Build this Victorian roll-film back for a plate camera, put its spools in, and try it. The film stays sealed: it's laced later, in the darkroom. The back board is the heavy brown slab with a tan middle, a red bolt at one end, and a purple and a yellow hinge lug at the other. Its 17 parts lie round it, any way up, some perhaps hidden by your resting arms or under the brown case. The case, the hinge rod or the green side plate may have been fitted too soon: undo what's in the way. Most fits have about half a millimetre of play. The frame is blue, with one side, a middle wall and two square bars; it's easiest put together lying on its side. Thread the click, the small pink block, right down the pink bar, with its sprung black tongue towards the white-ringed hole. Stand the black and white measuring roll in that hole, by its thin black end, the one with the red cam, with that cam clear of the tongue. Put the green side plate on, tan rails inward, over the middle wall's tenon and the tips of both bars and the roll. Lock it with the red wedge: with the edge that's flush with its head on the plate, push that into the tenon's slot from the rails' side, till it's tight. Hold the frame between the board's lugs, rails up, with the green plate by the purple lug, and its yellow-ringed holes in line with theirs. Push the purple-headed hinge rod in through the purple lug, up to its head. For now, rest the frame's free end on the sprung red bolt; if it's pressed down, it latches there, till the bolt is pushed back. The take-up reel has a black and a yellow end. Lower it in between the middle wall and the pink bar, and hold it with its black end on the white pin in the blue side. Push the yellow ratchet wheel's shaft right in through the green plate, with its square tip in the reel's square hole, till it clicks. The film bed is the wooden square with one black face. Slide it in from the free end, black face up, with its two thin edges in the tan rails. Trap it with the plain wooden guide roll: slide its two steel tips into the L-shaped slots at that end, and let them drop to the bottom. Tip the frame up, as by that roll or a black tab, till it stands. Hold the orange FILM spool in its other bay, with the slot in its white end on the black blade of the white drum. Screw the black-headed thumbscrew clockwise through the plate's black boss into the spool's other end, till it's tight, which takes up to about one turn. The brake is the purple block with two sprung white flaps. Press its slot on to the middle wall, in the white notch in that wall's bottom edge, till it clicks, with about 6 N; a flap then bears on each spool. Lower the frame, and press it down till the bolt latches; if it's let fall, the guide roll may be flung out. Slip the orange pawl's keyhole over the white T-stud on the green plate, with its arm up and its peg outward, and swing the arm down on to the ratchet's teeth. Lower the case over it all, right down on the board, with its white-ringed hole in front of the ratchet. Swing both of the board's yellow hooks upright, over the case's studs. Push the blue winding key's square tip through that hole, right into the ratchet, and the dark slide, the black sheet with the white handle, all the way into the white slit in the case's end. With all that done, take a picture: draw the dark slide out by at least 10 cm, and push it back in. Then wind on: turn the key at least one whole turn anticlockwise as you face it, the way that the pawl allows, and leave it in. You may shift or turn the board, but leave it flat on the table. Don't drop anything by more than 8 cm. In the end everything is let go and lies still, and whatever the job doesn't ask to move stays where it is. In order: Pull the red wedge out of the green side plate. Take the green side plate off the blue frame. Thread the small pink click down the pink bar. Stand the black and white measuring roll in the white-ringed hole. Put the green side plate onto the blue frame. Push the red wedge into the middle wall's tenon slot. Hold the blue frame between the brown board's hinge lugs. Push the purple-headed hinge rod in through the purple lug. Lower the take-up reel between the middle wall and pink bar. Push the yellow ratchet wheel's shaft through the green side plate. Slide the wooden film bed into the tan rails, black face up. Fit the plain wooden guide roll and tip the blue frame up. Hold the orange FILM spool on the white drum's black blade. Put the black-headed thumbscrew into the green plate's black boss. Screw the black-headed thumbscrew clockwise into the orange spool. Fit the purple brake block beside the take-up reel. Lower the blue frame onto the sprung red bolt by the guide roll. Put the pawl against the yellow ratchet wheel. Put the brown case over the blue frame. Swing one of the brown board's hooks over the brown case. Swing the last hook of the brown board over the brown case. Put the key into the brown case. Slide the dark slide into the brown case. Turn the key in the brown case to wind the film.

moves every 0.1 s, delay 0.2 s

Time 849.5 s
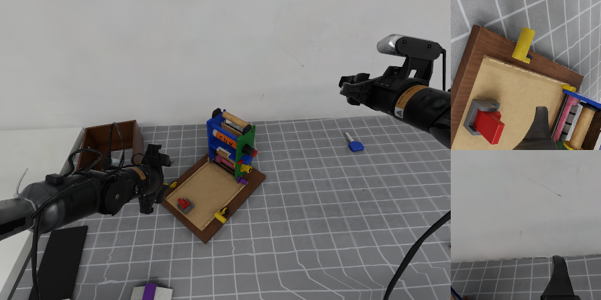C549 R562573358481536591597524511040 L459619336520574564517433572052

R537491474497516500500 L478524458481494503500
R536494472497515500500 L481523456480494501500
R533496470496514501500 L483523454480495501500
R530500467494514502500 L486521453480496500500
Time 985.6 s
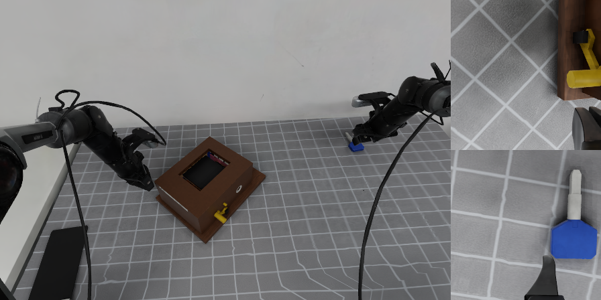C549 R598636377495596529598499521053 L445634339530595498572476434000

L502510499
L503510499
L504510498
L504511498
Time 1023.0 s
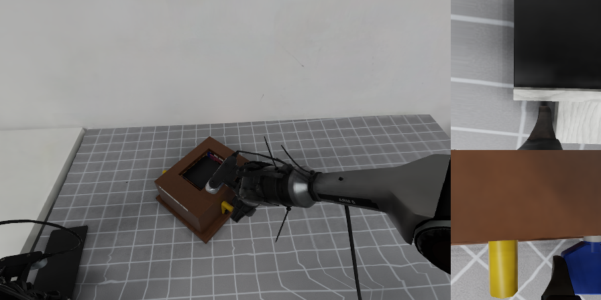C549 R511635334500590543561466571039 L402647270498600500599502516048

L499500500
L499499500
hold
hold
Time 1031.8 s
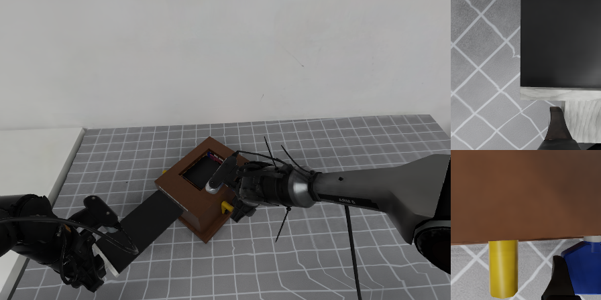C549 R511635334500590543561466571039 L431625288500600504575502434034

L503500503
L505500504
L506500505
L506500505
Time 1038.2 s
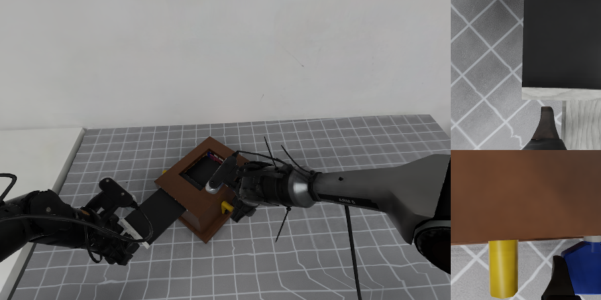C549 R511635334500590543561466571039 L443626302519595525577502436045

L502500502
L503500503
L503500503
L504501505
L505501506
L506500507
L506499508
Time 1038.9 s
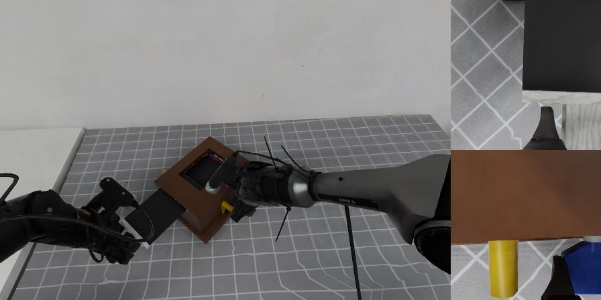C549 R511635334500590543561466571039 L444626303519595525577502436045

L506499509
L506499510
L506499510
L506499510
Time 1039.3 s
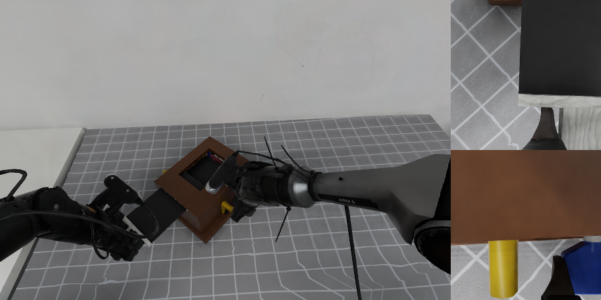C549 R511635334500590543561466571039 L445626304519595524577501437045

L506499511
L505499510
L506499510
L506499510
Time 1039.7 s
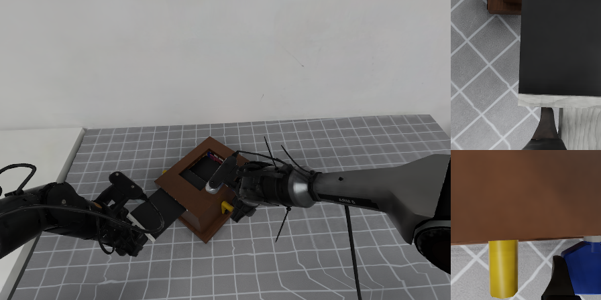C549 R511635334500590543561466571039 L447626306519595524577501436045

L506499509
L506500510
L507500510
L506500509
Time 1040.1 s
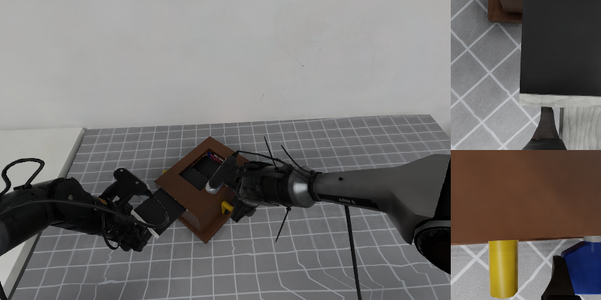C549 R511635334500590543561466571039 L448626308519595524577501437045

L506499510
L506499510
L506499510
L506499510
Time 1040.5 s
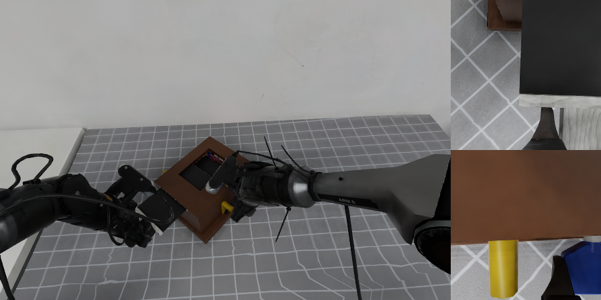C549 R511635334500590543561466571039 L450626310519595524577501437045

L507500510
L506500509
L506500509
L507499510
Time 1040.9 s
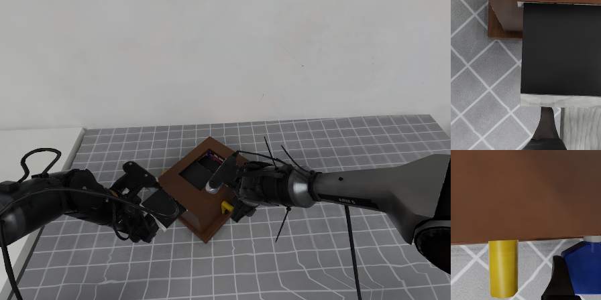C549 R511635334500590543561466571039 L452626312519595524577501437045

L506499509
L506500509
L507500510
L507500509
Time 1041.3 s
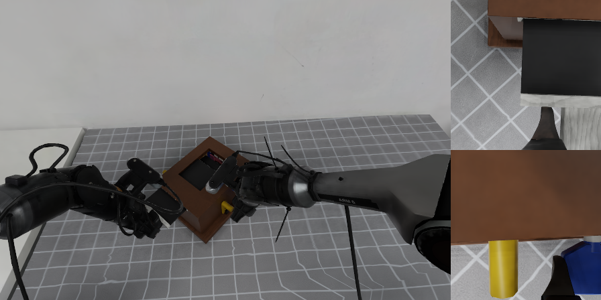C549 R511635334500590543561466571039 L453626313519595524577501437045

L507499510
L507499510
L506500509
L507500509
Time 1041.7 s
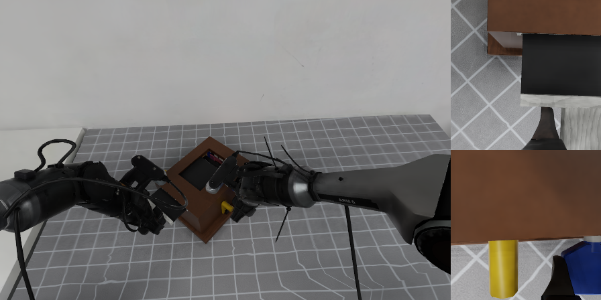C549 R511635334500590543561466571039 L455626315519595524577501437045

L507500509
L507500509
L507500509
L507500510
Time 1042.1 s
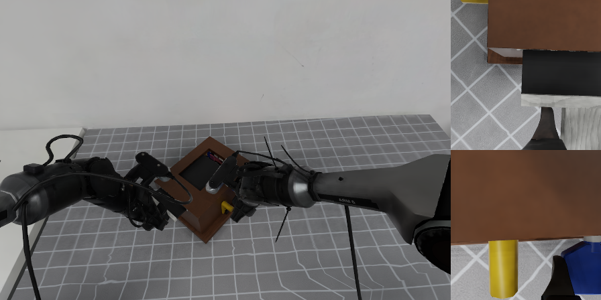C549 R511635334500590543561466571039 L456626317519595524577501437045

L507499509
L507499510
L507499510
L507500509
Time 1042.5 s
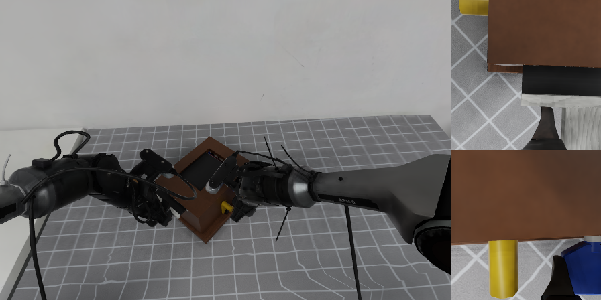C549 R511635334500590543561466571039 L458626319519595524577501437045

L506500507
L505500506
L505500505501501501500
L505501505
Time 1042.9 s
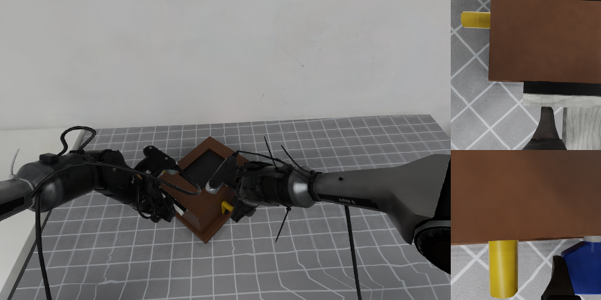C549 R511635334500590543561466571039 L459625321519595525577501437045

L505501506
L505500507
L505500507
L506500507
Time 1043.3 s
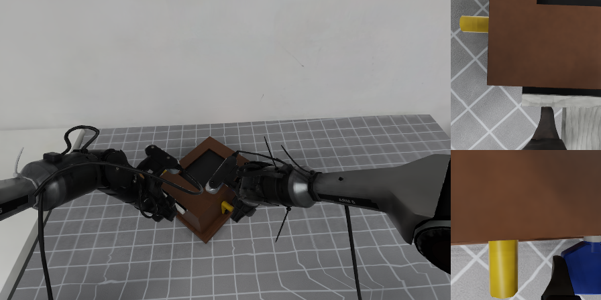C549 R511635334500590543561466571039 L460626322518595525577502437045

L506500506
L505500507
L505499506
L505499506
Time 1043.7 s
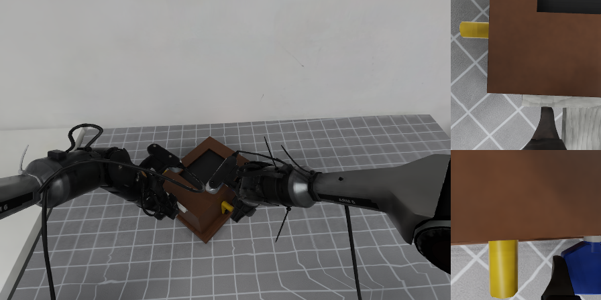C549 R511635334500590543561466571039 L461626322518595525577502437045

L505498506
L505498506
L505498506
L505498506
L504498505
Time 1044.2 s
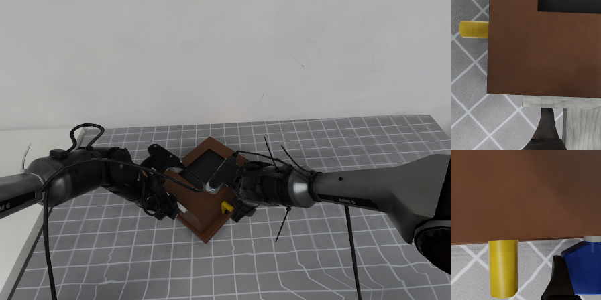C549 R511635334500590543561466571039 L461626323518595524577502437045

L504498505
L504498505
L502499503
L499499501501500500500
L497500499
L496500499
L496500499
L497500499
L497500499
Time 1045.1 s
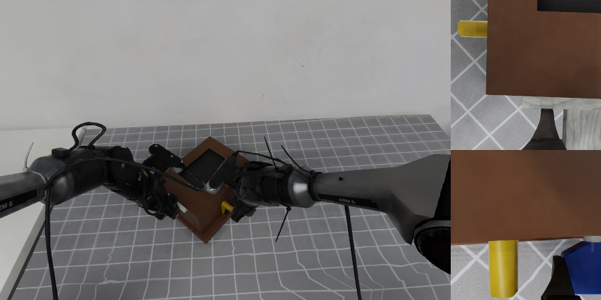C549 R511635334500590543561466571039 L461626323517596523577502436045

L497500499
L497500499
L498500498
L498500498
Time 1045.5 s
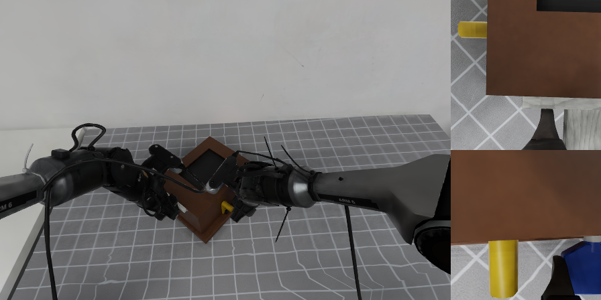C549 R511635334500590543561466571039 L460626323517596524577502436045

L499500498
L499501498
L499501498
L499501498
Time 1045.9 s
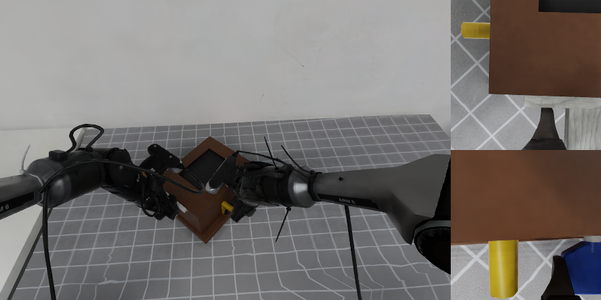C549 R511635334500590543561466571039 L460626323517595525577503436045

L500501498
L500501498
L500501498
L500501498
hold
L500501498499500501495
L500500499499500501495
L500500499499499500495
L499500500500500500495
L500500501500500500495
L500500501500500500495
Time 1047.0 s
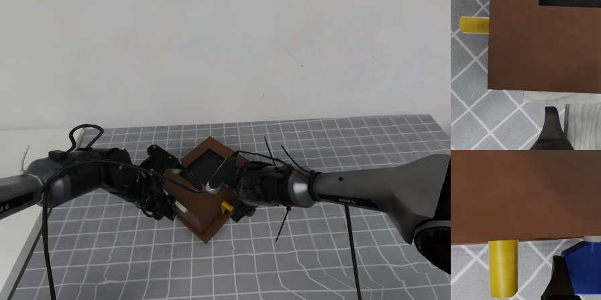C549 R511635334500590543561466571039 L460626322517596524577502437038

L500499502500500500495
L500499502501500500495
L500500502501500500495
L500500502501500500495
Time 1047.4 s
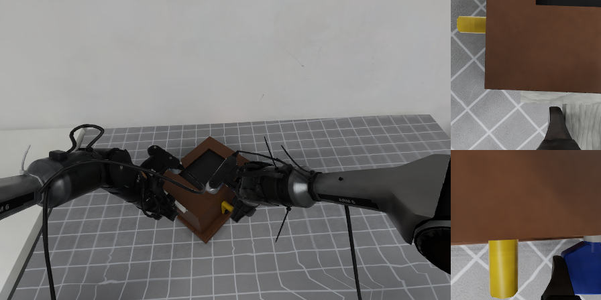C549 R511635334500590543561466571039 L460626322517596524577502437034

L500499502501500500508
hold
hold
hold
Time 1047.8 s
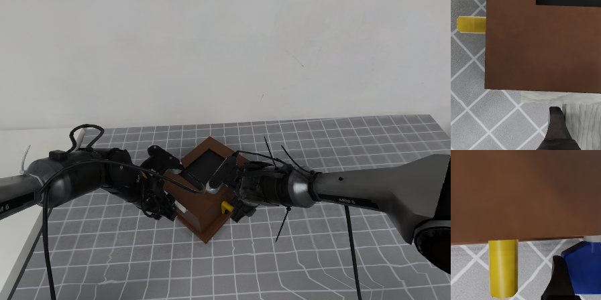C549 R511635334500590543561466571039 L460626322517596524577502437034

hold
L498500499
L496500497500499500500
L495500495
L493500493
L492500492
L493500493
L493500493
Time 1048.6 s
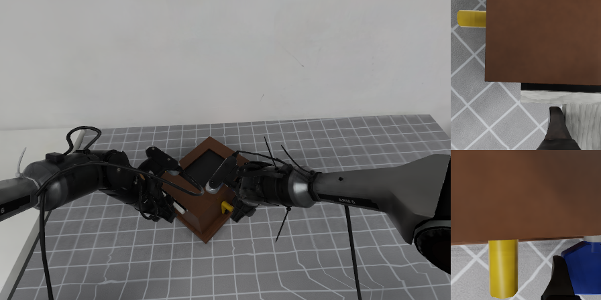C549 R511635334500590543561466571039 L459626321517596524577502437034

L492500492
L493501493
L493501493
L493501493
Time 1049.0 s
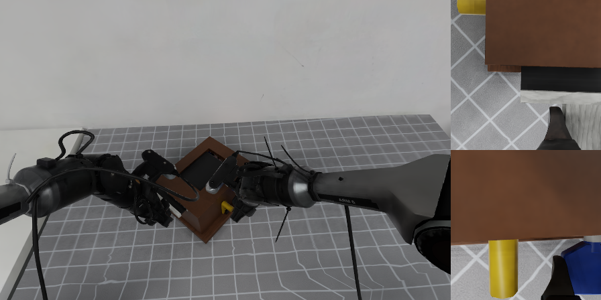C549 R511635334500590543561466571039 L457626319517596524577502436034

L493501493
L493500492
L492501492
L493501492
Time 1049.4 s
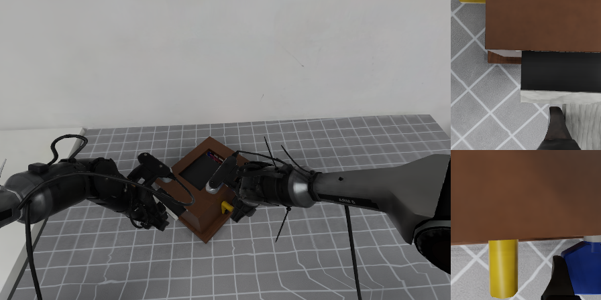C549 R511635334500590543561466571039 L456626317517596524577502436034

L493501492499497500500
L492501492
L493501492
L493501492
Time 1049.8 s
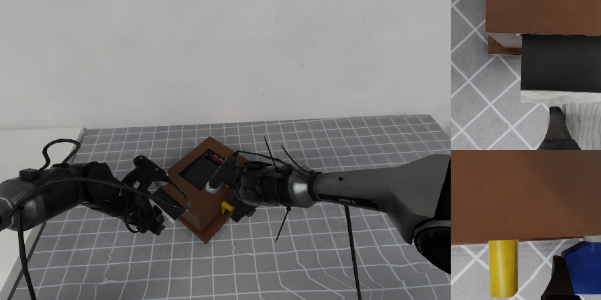C549 R511635334500590543561466571039 L454626315517596524577503436034

L492501491499500500500
L492501491
L492502491
L491502490
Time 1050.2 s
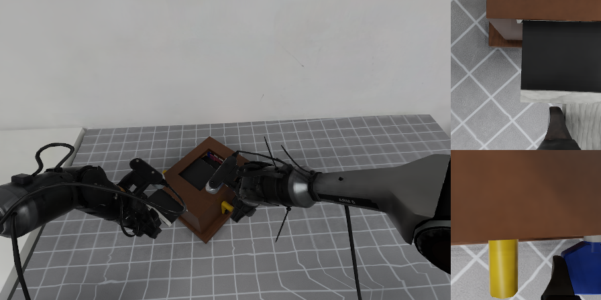C549 R511635334500590543561466571039 L453626313517596524577503436034

L492502490
L492502489
L492503488
L493503489497499500500
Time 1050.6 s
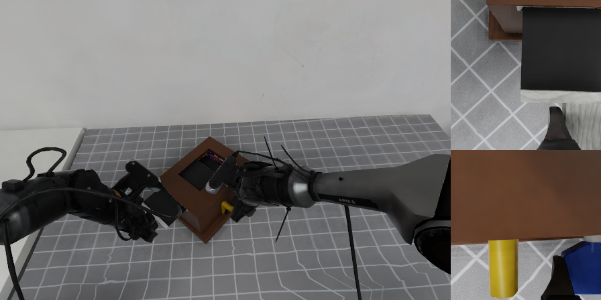C549 R511635334500590543561466571039 L451626312517595525577503436034

L493503489497499500500
L492503488497499500500
L492504487
L493504486
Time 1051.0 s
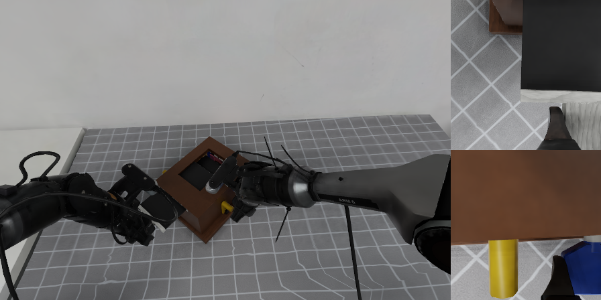C549 R511635334500590543561466571039 L450626310517595525577503436034

L493504485497499500500
L493504486497499500500
L494505486497499500500
L494505486497499500500
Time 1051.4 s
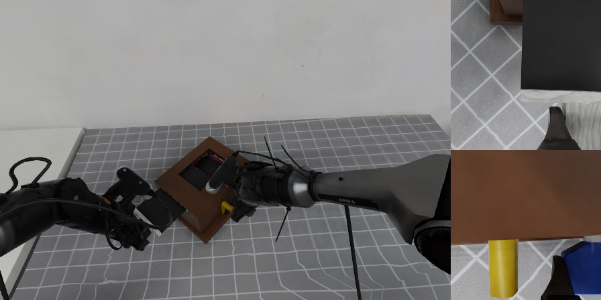C549 R511635334500590543561466571039 L448626308517595525577503436034

L494505486496499499500
L494505485496499499500
L494505484496500499500
L494505484495499499500
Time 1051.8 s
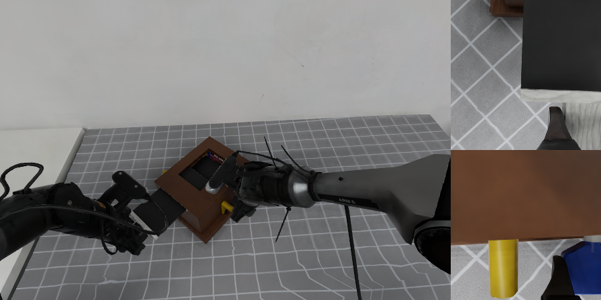C549 R511635334500590543561466571039 L447626306517595525577503436034

L494505484495499500500
L494505483496500500500
L494505484496500500500
L495505484496500500500
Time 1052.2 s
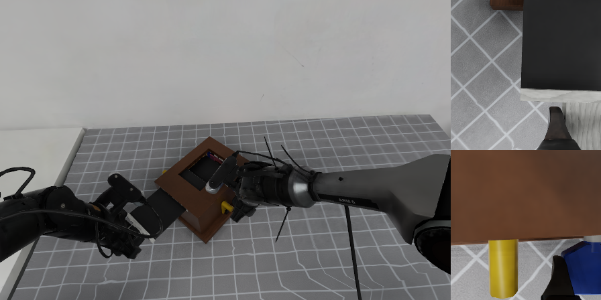C549 R511635334500590543561466571039 L445626305517595525577503436034

L495505484496500500500
L495506484495500499500
L495506483495500499500
L495506483495500499500
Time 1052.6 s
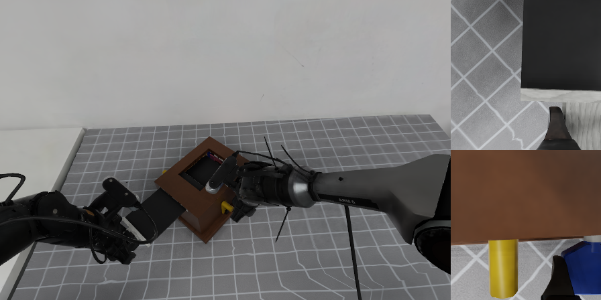C549 R511635334500590543561466571039 L443626303517595525577503436034

L495506483495499500500
L497506485495499500500
L498505486495499500500
L499505488495500500500
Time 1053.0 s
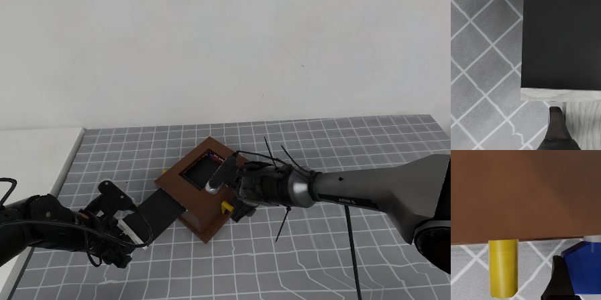C549 R511635334500590543561466571039 L442626301517595525577503436034

L499505488496500500500
L500505489496500500500
L500505489496500500500
L500505490496500500500
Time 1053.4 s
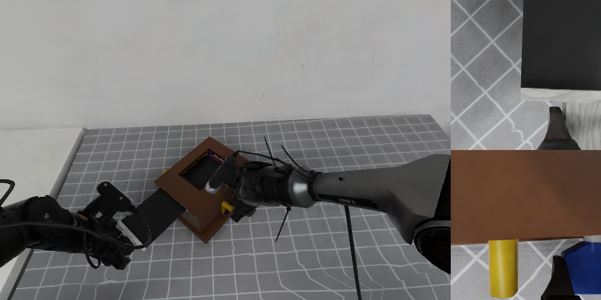C549 R511635334500590543561466571039 L442627301517595525577503436034

L500505491496500500500
L500504492496500500500
L500504492496500500500
L500504492497500500514
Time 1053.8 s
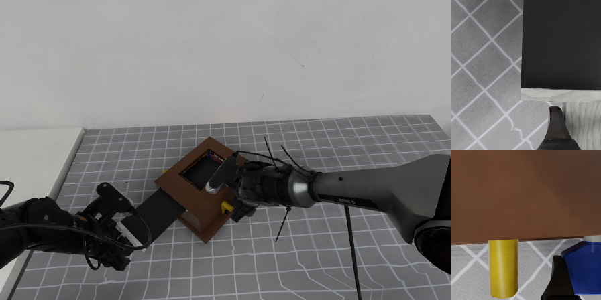C549 R511635334500590543561466571039 L442627300517595525577503437034

L500504493497500500506
L501501498
L502497506
L502497505
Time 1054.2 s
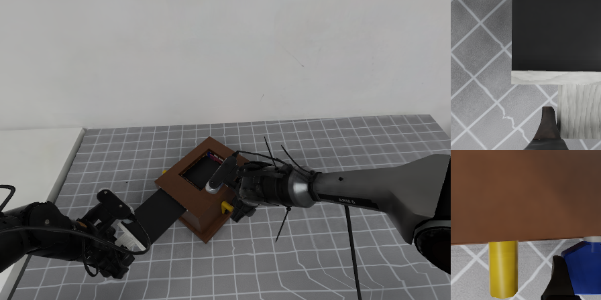C549 R511635334500590543561466571039 L441629297516597520577501436042

L502497505
L502497505
L502497505
L502497504
L502498503
L501499502
hold
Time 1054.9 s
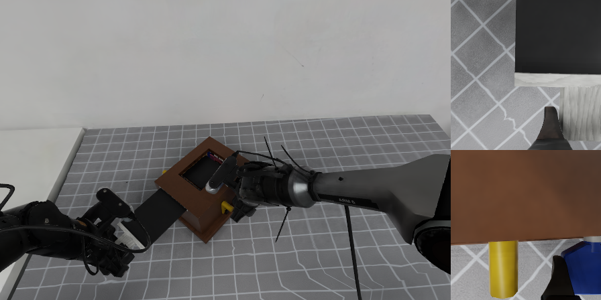C549 R511635334500590543561466571039 L441628297516596521577501437041

L500499501500501500505
L500500501500500500505
hold
hold
hold
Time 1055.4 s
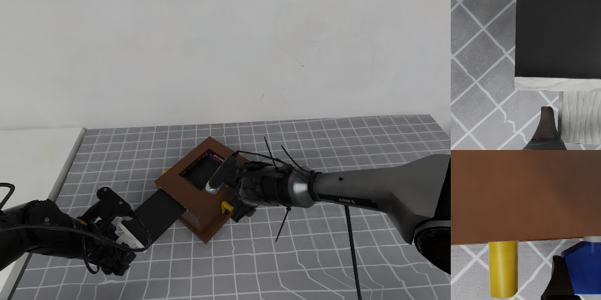C549 R511635334500590543561466571039 L442628298517596521577501437045

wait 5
L500499502500500500500
L501498504501501499500
L502496505
L502496505502500499500
L503496505
L503496505502499499500
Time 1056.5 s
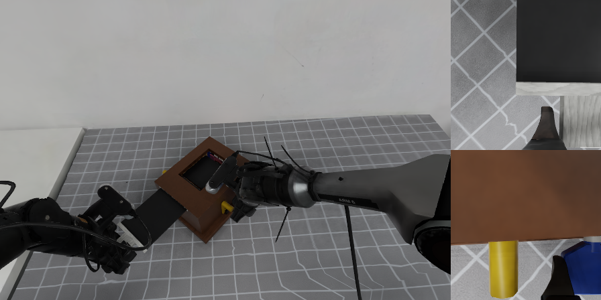C549 R511635334500590543561466571039 L442627299517596522577501436045

L503495506
L504495506502500499500
L505496507
L505497507
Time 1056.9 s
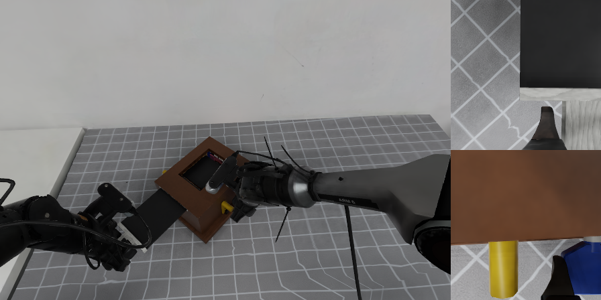C549 R511635334500590543561466571039 L442626300517596523577502436045

L506498507
L506498507
L507498508
L507498510
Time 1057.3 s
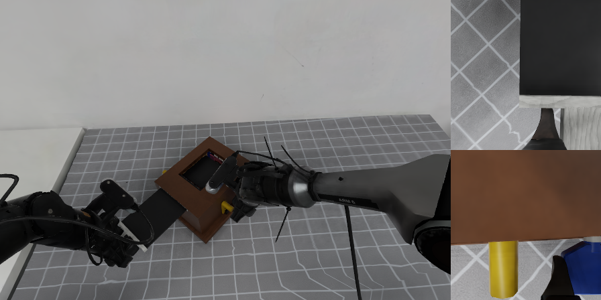C549 R511635334500590543561466571039 L443626301518596523576501435045

L506498510
L506497511503499499500
L506497511503499499500
L506497511
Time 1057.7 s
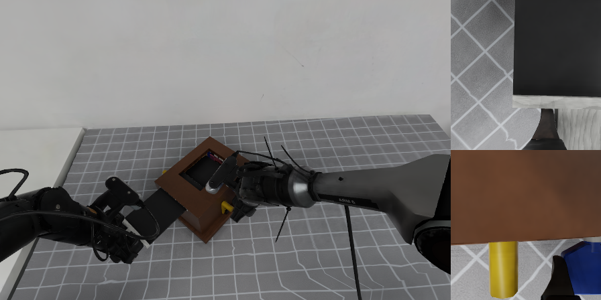C549 R511635334500590543561466571039 L445626302518596522576500436045

L507497511
L507498511
L506498511
L506498511
